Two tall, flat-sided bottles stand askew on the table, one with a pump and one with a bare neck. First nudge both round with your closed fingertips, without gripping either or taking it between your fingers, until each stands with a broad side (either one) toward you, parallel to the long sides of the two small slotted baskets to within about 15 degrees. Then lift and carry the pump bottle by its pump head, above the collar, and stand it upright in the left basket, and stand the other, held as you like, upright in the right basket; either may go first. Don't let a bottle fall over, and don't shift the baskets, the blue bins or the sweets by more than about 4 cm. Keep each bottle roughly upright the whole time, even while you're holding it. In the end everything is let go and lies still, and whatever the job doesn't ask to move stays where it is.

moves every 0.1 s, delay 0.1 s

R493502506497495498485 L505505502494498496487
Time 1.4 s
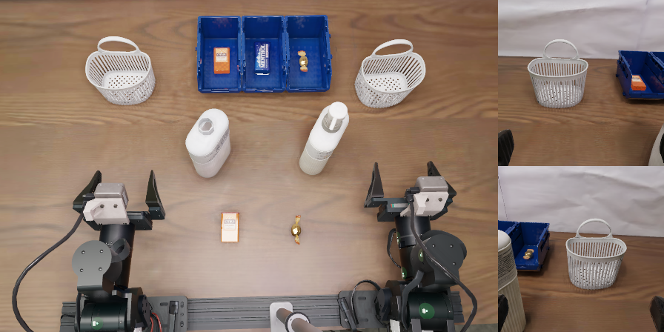C573 R571689304499507600600494501094 L446690301500514599600497501094

R487505512494490496485 L510509505488497492487
R481510516491485494477 L513511506484493489478
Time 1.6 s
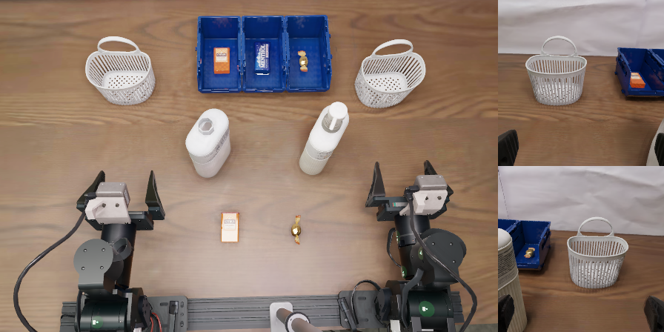C573 R570691306496511599600494505080 L449694301502522597600495499082

R478509516491482492484 L512504506485488488484
R476509515493480492478 L516505506486484490474
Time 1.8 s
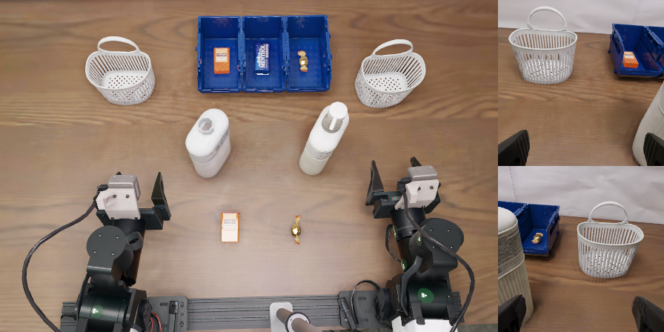C573 R567697308489521597599493513065 L454698302503533594600490500066

R476509515494479493485 L518510506486481491481
R477513514495479494478 L525516505489479495471
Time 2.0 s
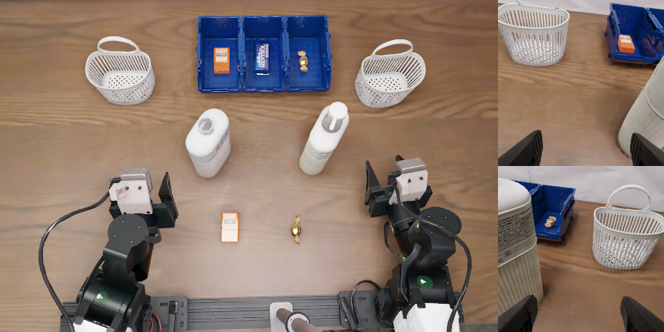C573 R564701310481528594597492523050 L459702302501545589599489504048

R477515513495479495484 L530516505494477498480
R477515511496479497478 L536516505501478501475
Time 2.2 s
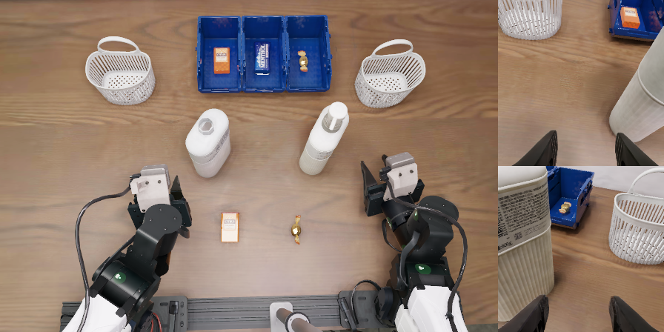C573 R561707311472535589594492532035 L466709301495555584599493510028

R478515510497479498485 L538515506507478501483
R479514509499479499482 L540513506513481501487
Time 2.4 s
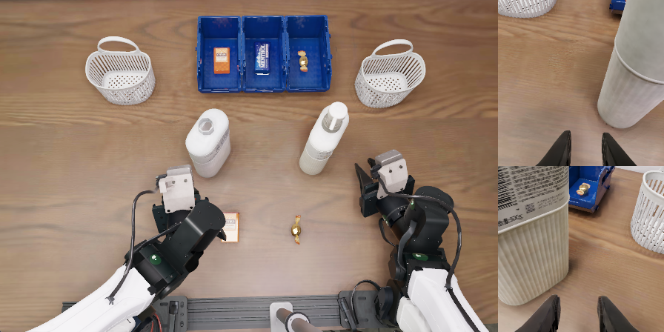C573 R558713311464541584591495541021 L473715301486558581599501517012

R480515508499479500488 L543511507517485501494
R481516505500479501492 L543511512519488501492
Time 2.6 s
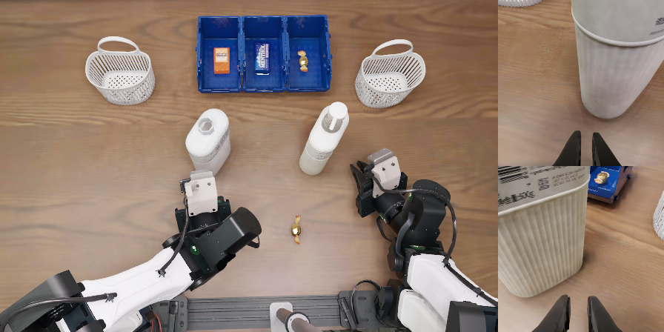C573 R556718312456544578587498550009 L481720301479554582597505522004

R482516504501480502500 L543512516520491501500
R483515502502482502494 L526508524516493499500
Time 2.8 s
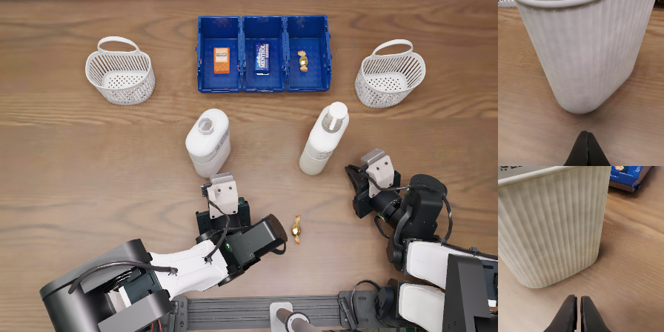C573 R553723311449546573582501557004 L488724304475547584596506526000

R485513502502483502500 L510504529512495499500
R490504503503488501500 L499498521507497501500
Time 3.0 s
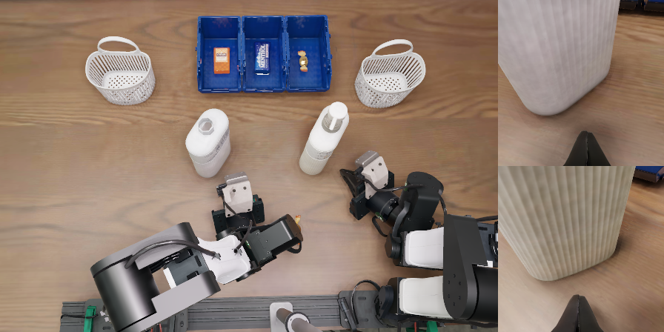C573 R551727310442547567577505563000 L492726308476542587596497528000

R494495506505492500500 L495498512503499506500
R497490508507495500500 L497498504501500506500
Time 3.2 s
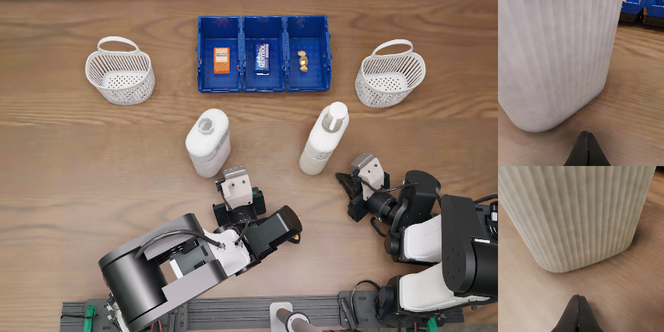C573 R550728309439547564575506566000 L492726310475540588596498529000

R499491509506496499500 L497499502501499505500
R499492508506497499500 L496499502501499504500
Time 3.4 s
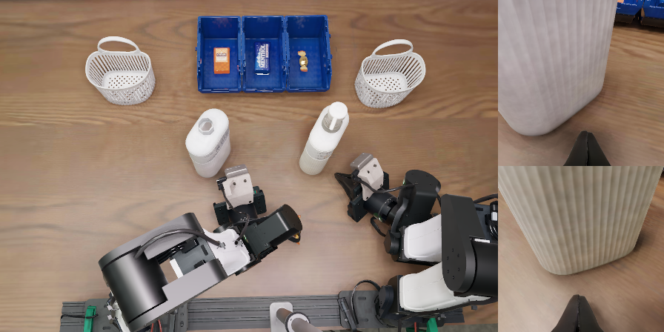C573 R549728310439546564574505567000 L492726310475540588596499528000

R500492508505498499500 L497499502502499503500
R500494506504498500500 L497499502502499503500
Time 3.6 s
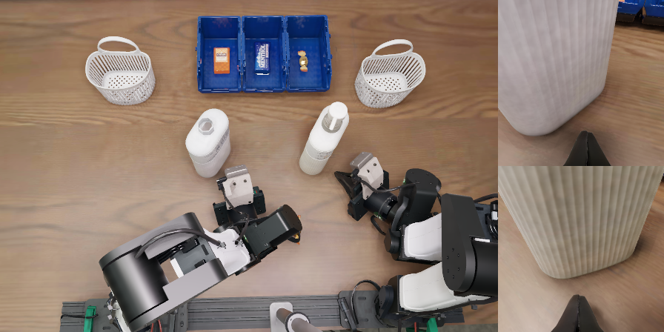C573 R549727311438545564573504568000 L491726310474540588596500528000

R500496504 L498499502
R500498502
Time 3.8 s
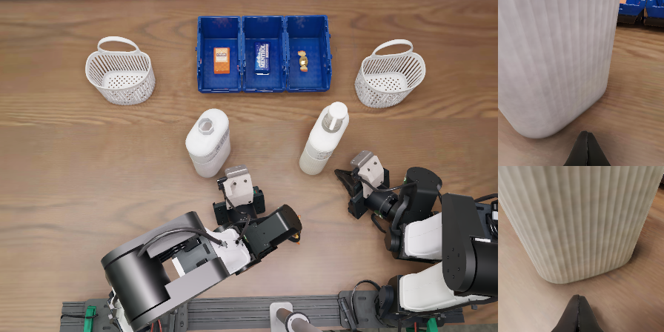C573 R549726311437543565573502569000 L491726310473539588596502529000

hold
hold
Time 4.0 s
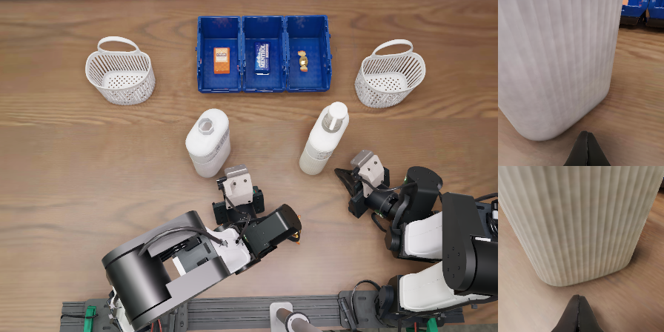C573 R549726311437543565572502569000 L491726311472538588596502529000

hold
hold
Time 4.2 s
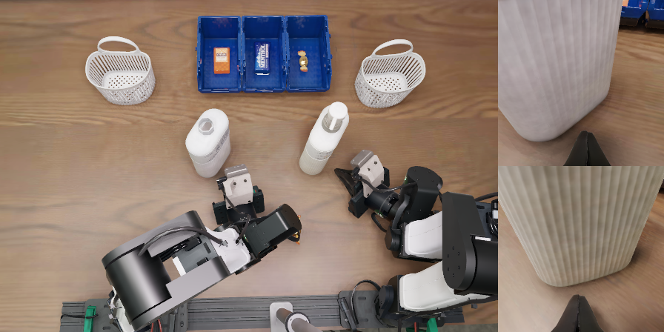C573 R549726311437543565572502569000 L491726311472538588596502529000

hold
R493500505 L495500504
R485501510 L488501509
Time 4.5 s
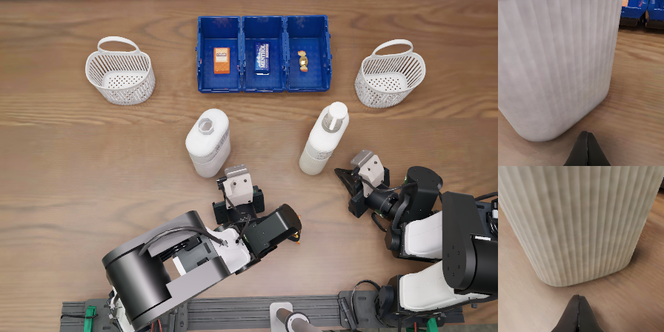C573 R549725312437542565572501569000 L491725312473537589596500529000

R481502510498505500500 L481503508498502501500
R482504508496511500500 L479506504496505504500
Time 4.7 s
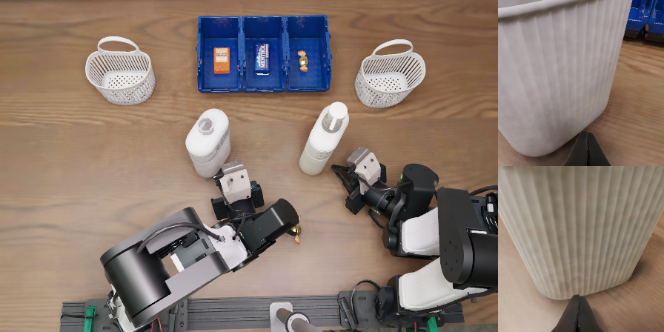C573 R545725314436541565570498571000 L488724314472535589595496532000

R485505507495519501500 L482506502495511504500
R489509505493524501500 L484504501495514504500
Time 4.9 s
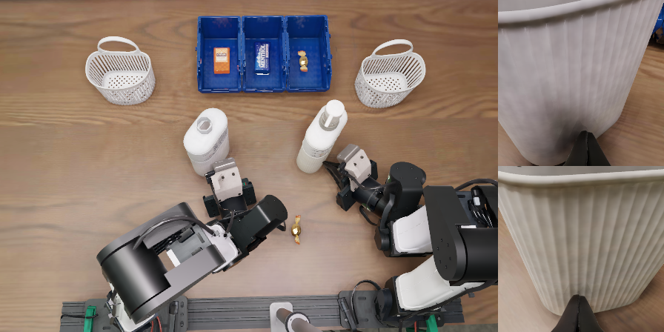C573 R540723316438539568573496569000 L485725315474535590595495530000

R499513500491522502500 L490504499494513506500
R505513501492523501500 L495503499494513506500
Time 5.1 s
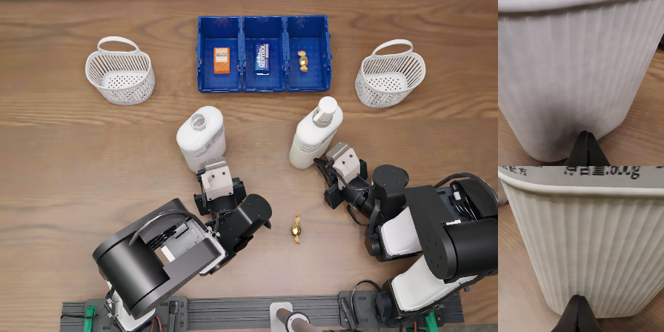C573 R537724317443540572577498563000 L481726316477536590597498526000

R505511502494522501500 L498501501496513503500
R502509501494520500500 L496500502497513501500
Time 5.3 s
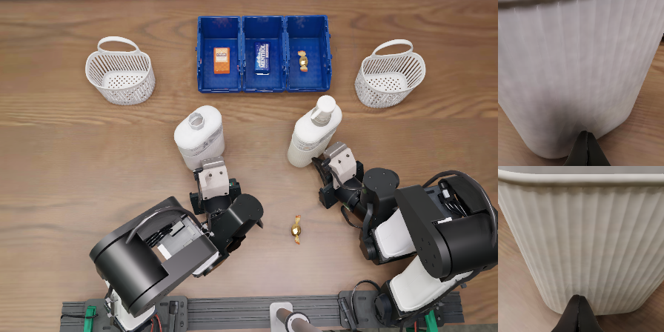C573 R536724317448541575582498557000 L480726316480536591598499521000

R506508501495518500500 L498501500497511502500
R506505503497517500500 L500503499496511502500
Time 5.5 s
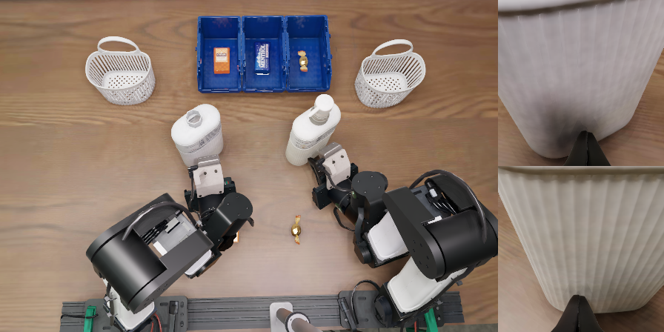C573 R535726317454543577586499552000 L478725317483537592598500518000

R504502505498516501500 L501502500497511501500
R502502506498516501500 L499502501497511500500
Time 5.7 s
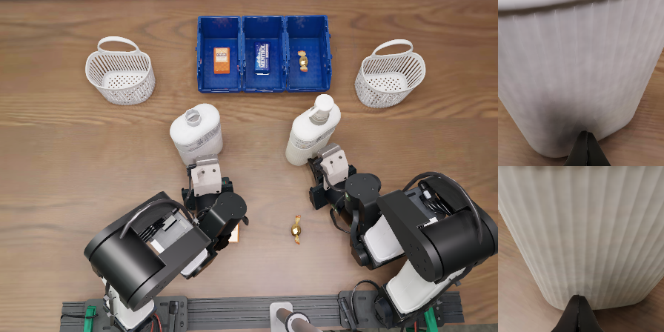C573 R535726317458543580588499547000 L478725318486537592599500515000

R501502507499516501500 L500503500497511501500
R504501505499513501500 L502505498497510501500
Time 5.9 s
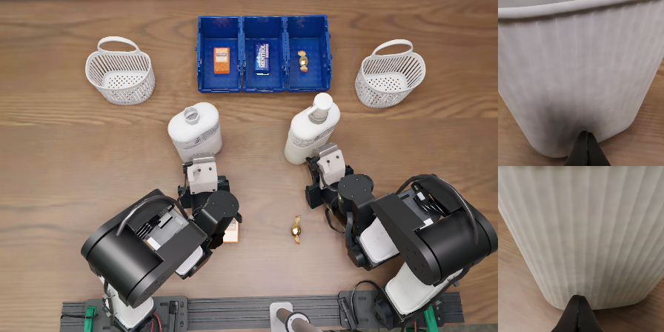C573 R533726318462543582590499543000 L476725318489537592599500512000

R507502503499510500500 L505505496497508501500
R507502502499507500500 L505506495497506501500
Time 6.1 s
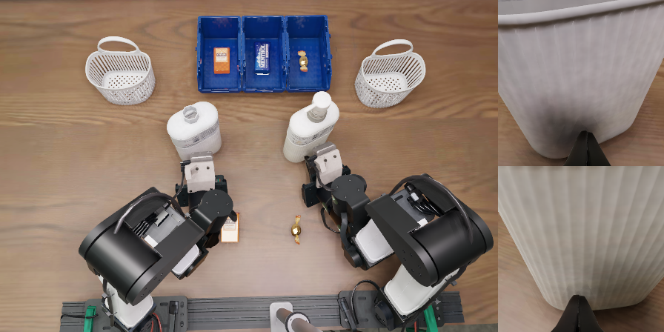C573 R534726319465543583592499539000 L476724319491537593600500510000

R504502501499505500500 L504505495497505500500
R503502500499504500500 L504505495497504500500
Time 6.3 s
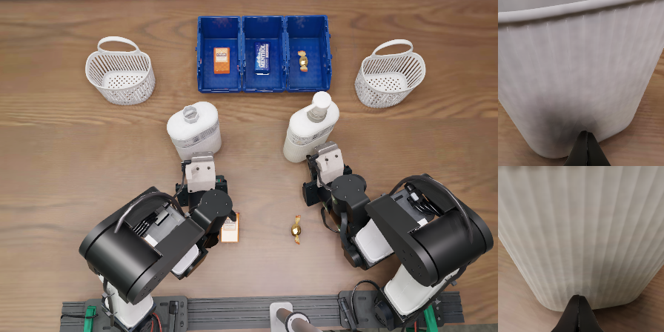C573 R534726319467543584593499538000 L477725318492537592600501508000

R502502500499503500500 L503504497498503500500
R502502499 L502501498
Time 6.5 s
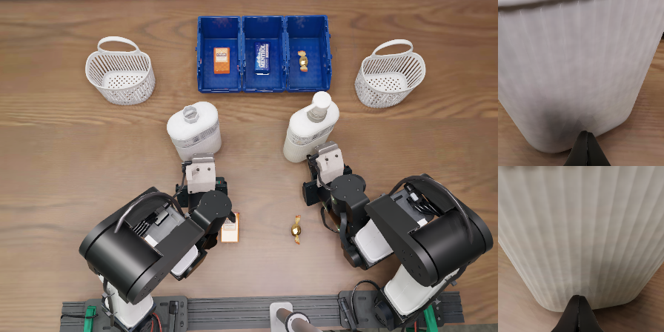C573 R535726319468544584593499536000 L477726318494538592600501507000

L501501498
hold
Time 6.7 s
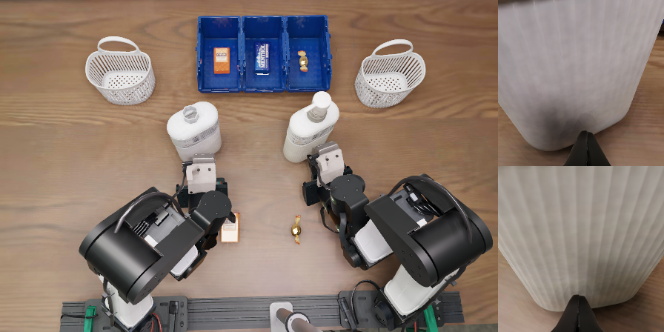C573 R535726319469544584594499535000 L477726318494539592600501506000

hold
hold
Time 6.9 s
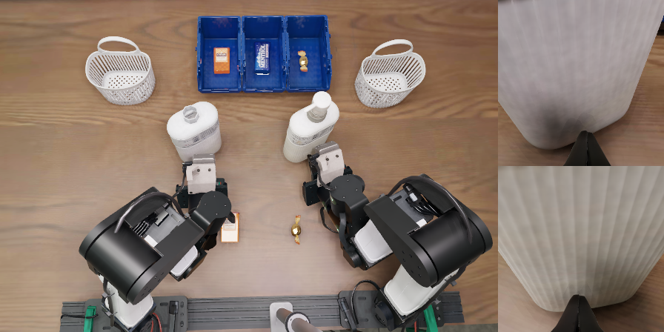C573 R535726319469544585594499535000 L477726317494539592600501506000

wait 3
R494500501500503500500 L494499504500501499500
R487500503500505500500 L488498508
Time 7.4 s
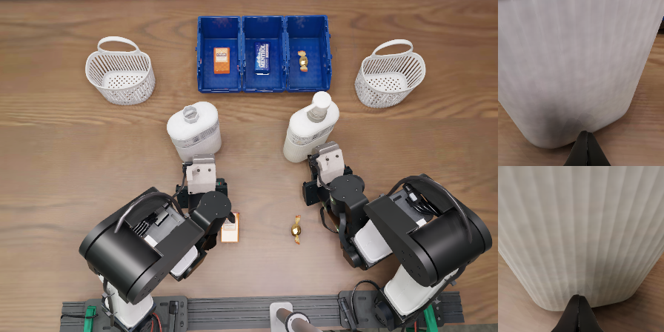C573 R534727319469545584594499535000 L477726317494540592600501505000

R486498509502510501500 L487498511499504499500
R491495514504514502500 L491499511498507500500
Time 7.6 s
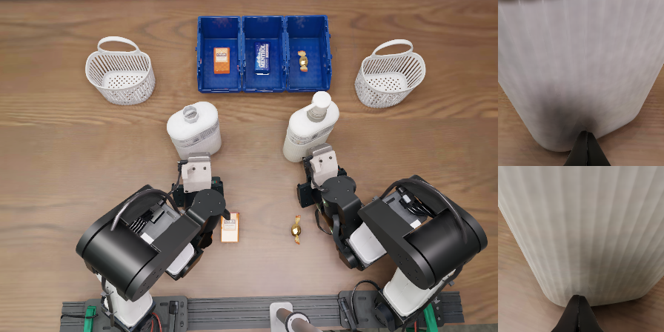C573 R530727319470545584594499534000 L473727319494540591600501506000

R496495514504515502500 L495498510498508500500
R501496512504513502500 L500495508500508499500
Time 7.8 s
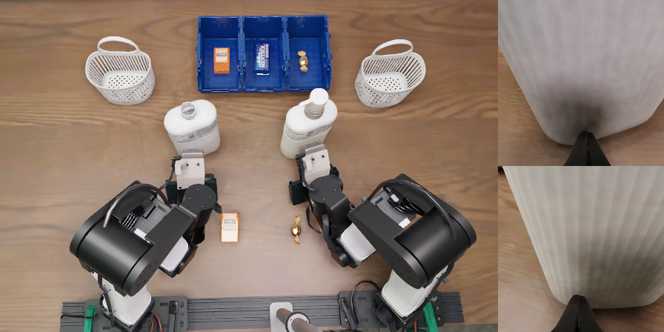C573 R528727321475544586596499528000 L471727320496543590600502504000

R502496511504512501500 L502494507500507499500
R502496510503511501500 L501495508500507499500
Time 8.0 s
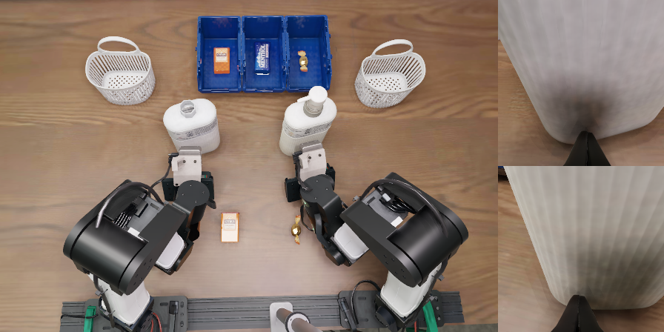C573 R528728322480543588597498523000 L470727321498543590600502502000

R500494511504511502500 L500495509500507499500
R500495512503511502500 L500496510500507499500
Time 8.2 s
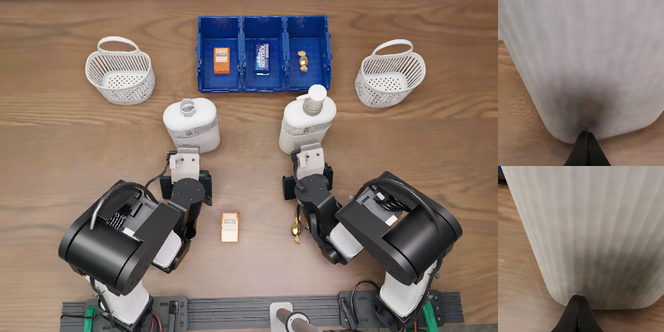C573 R527727323483542589598498519000 L469727322500544590600501499000

R500496510503510501500 L502495509500506499500
R501495507503507501500 L504494508501505499500
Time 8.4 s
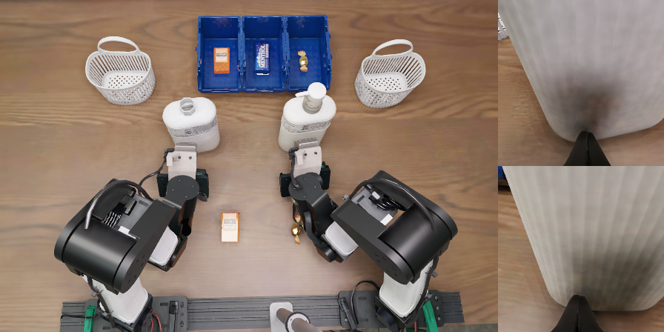C573 R527727324487541590599498515000 L468728322502546589600502497000

R502496505502505501500 L505492508502503499500
R503497504501503501500 L505492508503502498500
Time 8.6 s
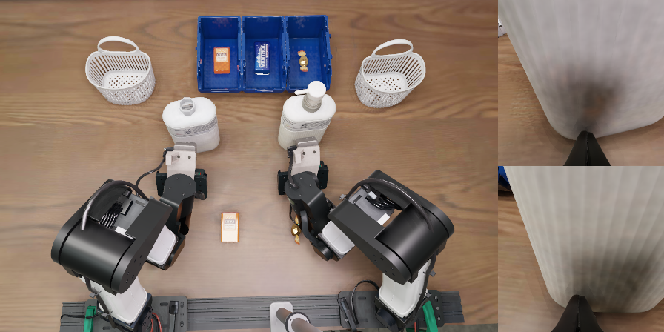C573 R527727325489540591599498513000 L469728322503547588600502495000

R501497504 L504491508503501498500
R501497503 L503491508503501498500
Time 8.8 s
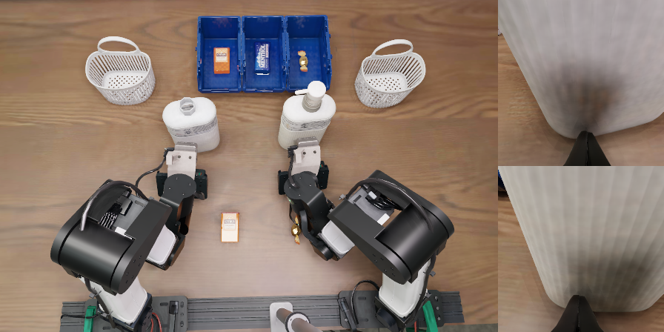C573 R527727325490541591599498512000 L469728322504547588600502495000

R501497503 L503490508504501498500
R501497503 L503492507503501499500
